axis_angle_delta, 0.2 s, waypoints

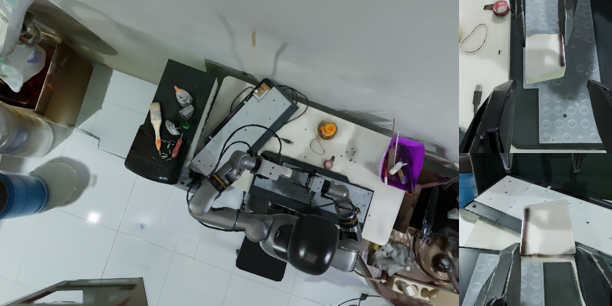R 197 64 143, 2 97 -23, 99 2 15, 33. L 187 128 182, 12 -73 -68, -99 -2 -16, 46. Camera 75 248 1243, 10 5 -99, 35 -94 -1

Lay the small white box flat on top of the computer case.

right position: -0.1 0.3 0.2; rotation: 0.76 -0.32 0.57 0.6; gripper: 0.0
left position: 0.1 0.0 0.0; rotation: -0.37 -0.04 0.93 0.2; gripper: 4.6
